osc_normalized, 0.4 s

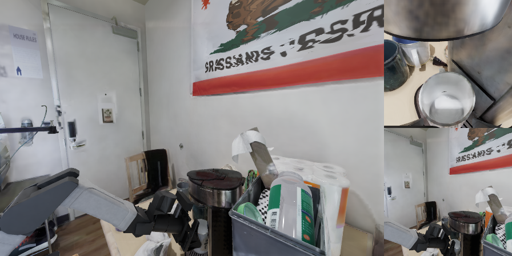R 602 -57 71, 87 -17 -46, -19 -98 1, 73. Camera 276 -463 562, 62 77 -13, 78 -63 -1

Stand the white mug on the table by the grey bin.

[0.026, -0.004, 0.028, -0.002, -0.044, 0.000, -1.00]
